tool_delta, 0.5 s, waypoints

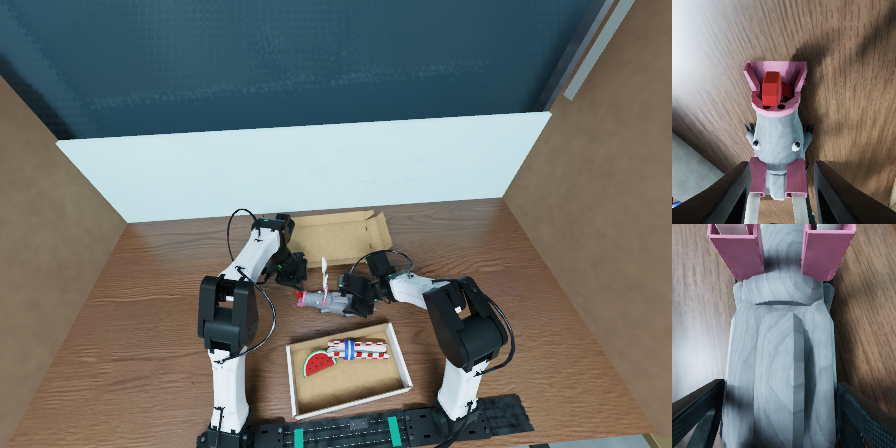R 19 838 384, -65 75 10, 18 3 98, 62. L -122 776 419, 33 94 -12, 18 6 98, 38. Camera 872, -2 76 65, 100 2 0

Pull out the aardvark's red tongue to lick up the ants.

R500502501499500499459 L515489491494538501500
